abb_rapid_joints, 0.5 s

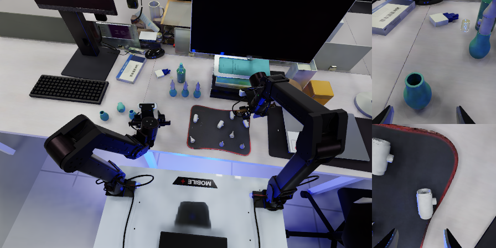R joints 14 97 73 -59 0 -2, 321 -225 74, 8 2 -100, 28 -96 0, 41. L joints -36 80 13 46 -40 -14, 316 209 69, 93 10 -34, 10 -99 -1, 55. Camera -156 32 819, 49 2 -87, 7 -100 1
T_ROB_R: MoveAbsJ [13.6,96.8,73.3,-58.9,0.1,-2.5], vmax, fine, tool0;
T_ROB_R: g_MoveTo 40.6;
T_ROB_L: MoveAbsJ [-36.2,79.6,12.8,45.6,-40.4,-13.6], vmax, fine, tool0;
T_ROB_L: g_MoveTo 54.9;

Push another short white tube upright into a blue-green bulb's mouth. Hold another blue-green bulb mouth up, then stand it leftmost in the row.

T_ROB_R: g_MoveTo 41.7;
T_ROB_L: MoveAbsJ [-37.8,84.8,10.0,52.4,-44.2,-16.2], vmax, fine, tool0;
T_ROB_L: g_MoveTo 55.2;
